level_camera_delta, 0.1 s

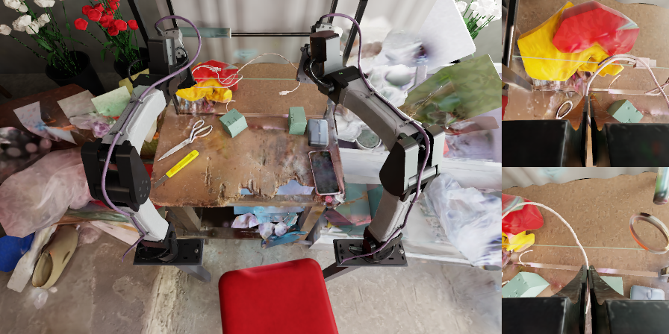R 144 597 670, -16 43 89, 97 22 6, 2. L -204 610 662, 10 48 87, 98 -19 -1, 2. Camera 855, -2 88 48, 100 2 0

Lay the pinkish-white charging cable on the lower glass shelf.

R499488535506497500498 L504478535508501497498
